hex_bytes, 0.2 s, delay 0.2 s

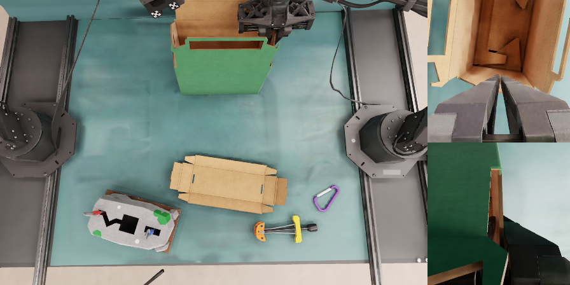R 143 528 346, 5 100 -7, 100 -5 3, 2. L -52 376 334, 38 92 7, 18 0 -98, 0. Camera 681, 2 98 19, 100 -2 0

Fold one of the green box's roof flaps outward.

800800800800800800FFF7E97F09197F77B582BFFF
